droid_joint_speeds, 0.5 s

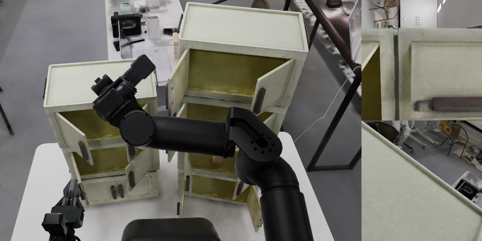R joints -105 0 90 -82 -156 -39 -58, 595 185 572, 81 32 -50, -21 -63 -75, 0. L joints 21 61 -22 -122 30 -25 45, 420 286 338, 99 0 14, 1 -100 -2, 0. Camera -121 -9 1188, 69 -2 -72, -1 -100 2

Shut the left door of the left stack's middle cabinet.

[0.00, 0.00, 0.00, 0.00, 0.00, 0.00, 0.00, 1.00, -0.68, -0.58, -0.21, 0.31, -0.06, 0.50, -0.24, 1.00]
